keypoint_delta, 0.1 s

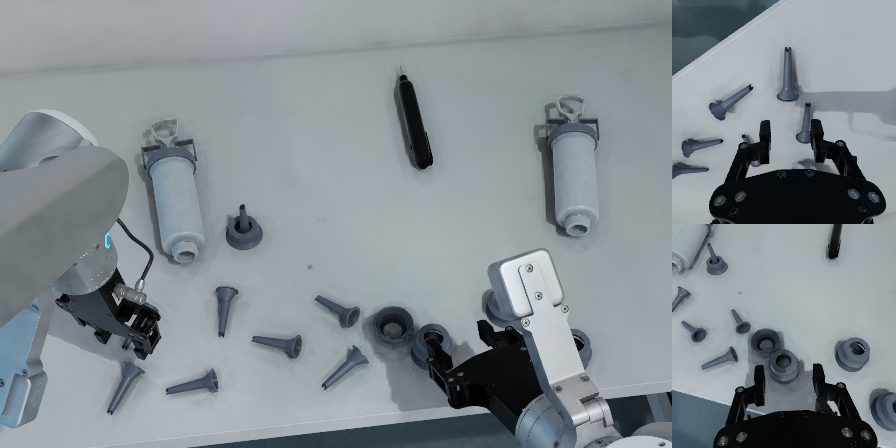R 114 723 399, -34 53 78, 92 0 40, 43. L -193 734 414, 4 100 9, -91 0 41, 33. Camera 802, 0 81 59, 100 0 0

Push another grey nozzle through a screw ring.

R499501500496499498505500501 L500500500496500502504500498
